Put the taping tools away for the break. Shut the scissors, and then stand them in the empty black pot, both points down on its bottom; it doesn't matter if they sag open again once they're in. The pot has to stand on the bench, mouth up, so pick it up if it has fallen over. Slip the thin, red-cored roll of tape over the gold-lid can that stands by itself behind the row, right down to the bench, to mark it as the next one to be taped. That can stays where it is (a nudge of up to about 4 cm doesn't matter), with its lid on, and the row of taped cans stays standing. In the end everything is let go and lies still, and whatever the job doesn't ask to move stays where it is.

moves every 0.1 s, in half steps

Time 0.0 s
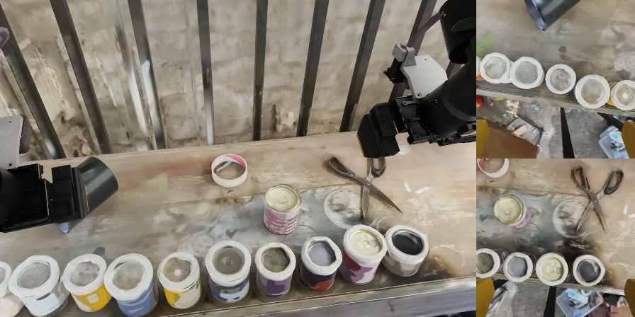C545 R559593353485589543597504525094 L434595317486588545596500529094

L495506513502506500500
L490514525502510500500
L485526548504520499500
L482536564505528497500
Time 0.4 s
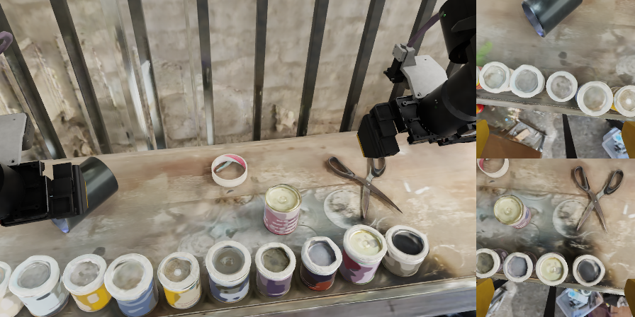C545 R559593353485589543597504525094 L432597322488587547597501524094

L484536564505530497500
L486538564507534497500
L485536568509536496500
L484538570509538496500
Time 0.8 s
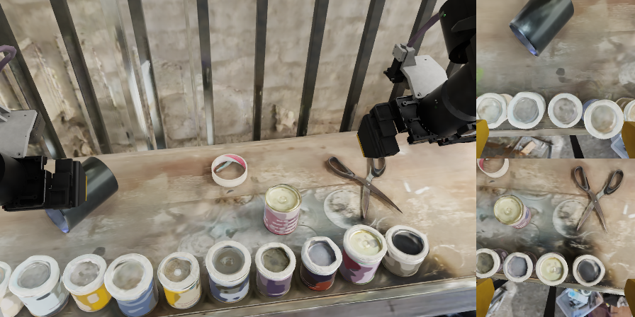C545 R559593353485589543597504525094 L428604334496586550600499509094

L486542573509538496500
L486538575513540499500
L486534575513540499500
L486534575515540499500
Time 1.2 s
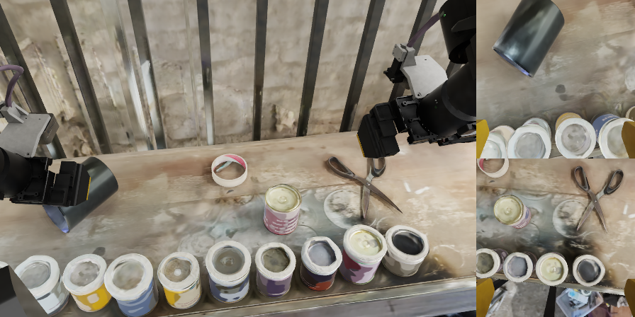C545 R559593353485589543597504525094 L425615345507586551600497492094

L482528580516540500500
L480516582520538500500
L478514583522538501500
L478516583522538501500
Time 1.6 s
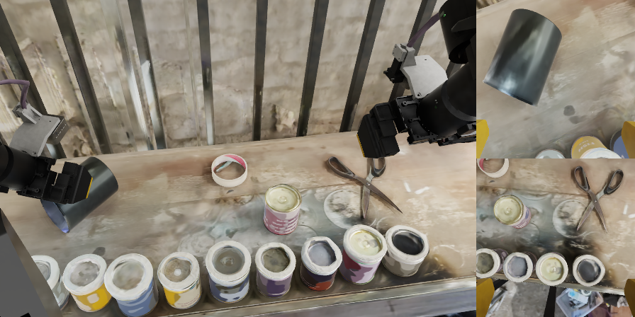C545 R559593353485589543597504525094 L422622356516584552597496477094

L479518584522538501500
L480522582524538501500
L480520580524538501500
L482518572522536501500
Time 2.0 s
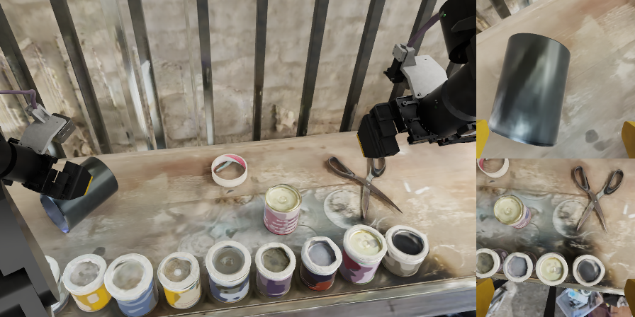C545 R559593353485589543597504525094 L418631369526580554591498458094

L486506556520528500500
L493506541518522500500
L495502534516518500500
L493502533516516500500
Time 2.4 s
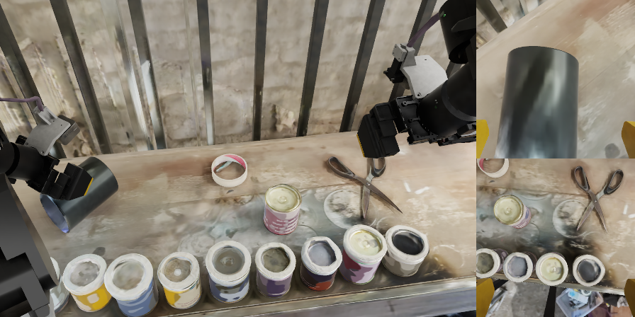C545 R559593353485589543597504525094 L417635374531578554586500450094

L491504533515514499500
L492502529514512501500
L492498527512510501500
L493490523512508501500
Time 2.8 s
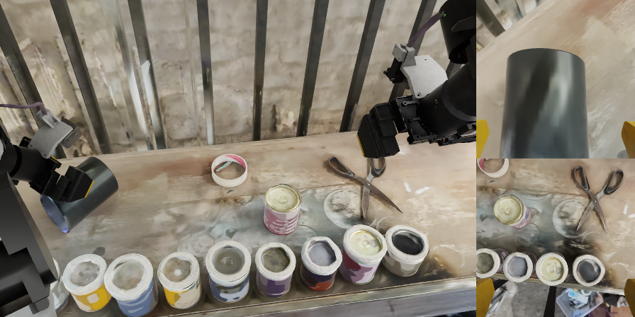C545 R559593353485589543597504525094 L417639377534577554584501445094

L493492521513506499500
L496496518511506498500
L494500517511504498500
L495502515509504498500
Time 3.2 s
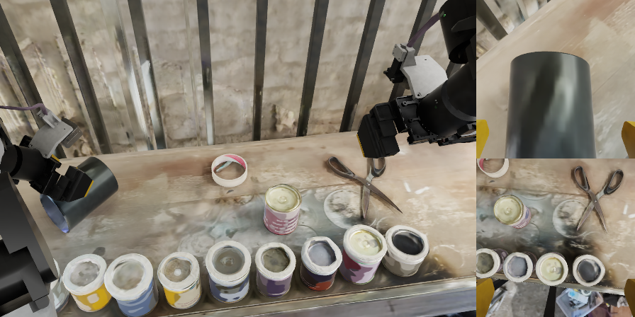C545 R559593353485589543597504525094 L416640379534576555583503444094

L497500512507504497500
L498500508505504495500
L498498508507502497500
L498494508507502497500
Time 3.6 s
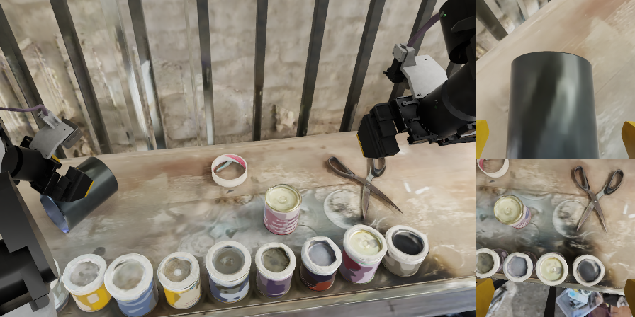C545 R559593353485589543597504525094 L416640379534576555583503444094

L498494508507502497500
L499496504503502497500
L499498504
L497498503
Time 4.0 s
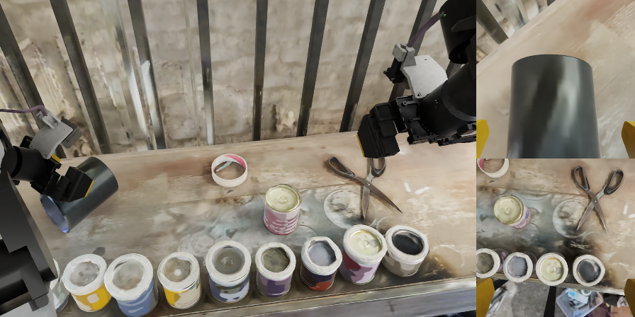C545 R559593353485589543597504525094 L416641380536575556582503443094

L497494503
L497492503
L500494502
hold
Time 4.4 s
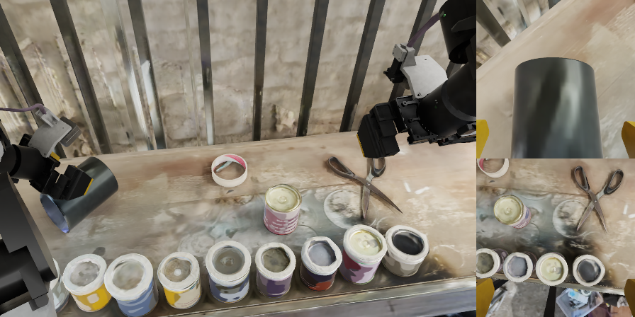C545 R559593353485589543597504525094 L416640380536574557582504443094

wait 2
L498506500
L496510501
L495524503500502500500
L493538503
L495532503
L498534500
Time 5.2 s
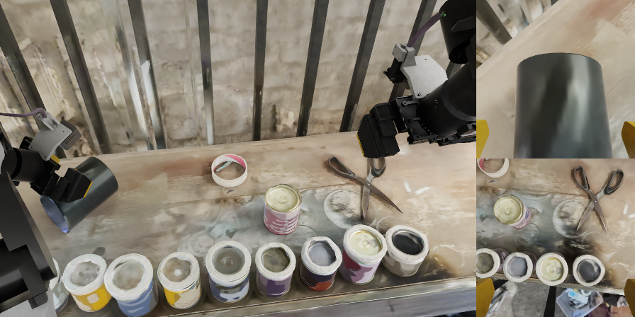C545 R559593353485589543597504525094 L415642381535574557582505443094

L503538497
L504546493
L506548491495502495500
L504544491495502495500
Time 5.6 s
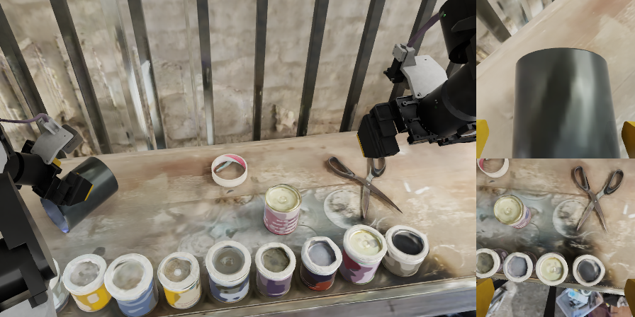C545 R559593353485589543597504525094 L414645382536574557582505442094

L504542493
L504540493
L506534491
L506532491
